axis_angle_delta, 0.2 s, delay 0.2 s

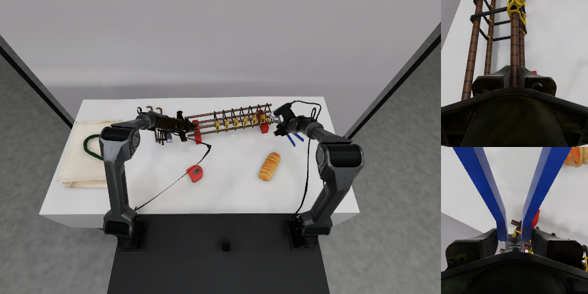R 445 -296 162, 56 3 -83, -43 86 -26, 43. L 468 116 110, 32 -66 -68, -95 -19 -26, 12. Camera -161 3 1003, 51 -1 -86, -1 -100 1

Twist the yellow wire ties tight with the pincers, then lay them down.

right position: -0.4 1.1 -0.4; rotation: 0.70 0.13 -0.70 22.1; gripper: 0.0
left rotation: 0.70 0.71 0.09 0.1; gripper: 0.0
